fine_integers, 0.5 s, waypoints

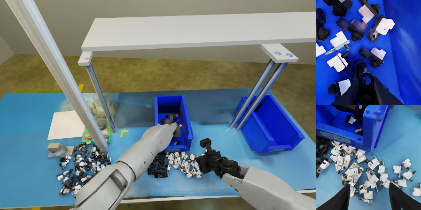R 469 -151 176, 60 23 -77, 37 -93 1, 51. L 674 -40 58, 36 -25 -90, -14 -97 21, 19. Base. Camera 158 61 909, 66 0 -75, 0 -100 0
46948,-15073,17626,-27912,-5443,-10148,5060,67360,-3984,5841,28447,-1423,5590,1933,0,0,0

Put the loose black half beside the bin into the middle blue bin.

46930,-15041,17615,-27912,-5443,-10148,5085,66648,-4935,4116,28542,-1718,5256,608,0,0,0
